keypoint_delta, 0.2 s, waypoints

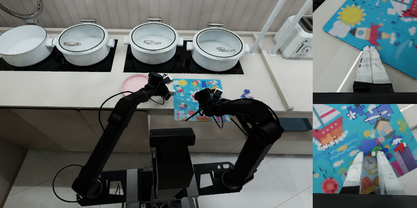R 301 764 480, 34 75 57, 86 0 -52, 24. L 109 794 610, 76 50 40, 46 1 -89, 0. Camera 809, 0 84 55, 100 0 0

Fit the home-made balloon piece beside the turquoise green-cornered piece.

R478498557481499505478500519 L501499500498502500498502500
